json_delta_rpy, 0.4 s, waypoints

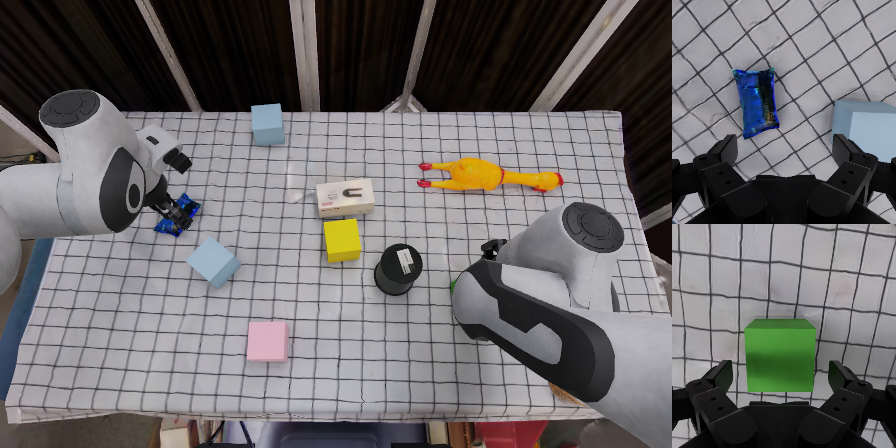R 386 -319 99, 0 0 -100, -100 -6 0, 85. L 535 303 120, 1 2 -100, -60 -80 -2, 85. Camera 223 -22 838, 37 -1 -93, 0 -100 1

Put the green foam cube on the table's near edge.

{"right": {"position": {"x": 0.1, "y": 0.5, "z": 0.0}, "rotation": {"roll": 0.0, "pitch": -0.1, "yaw": 0.0}}, "left": {"position": {"x": 29.7, "y": 15.1, "z": -22.8}, "rotation": {"roll": -0.9, "pitch": 0.6, "yaw": 5.3}}}
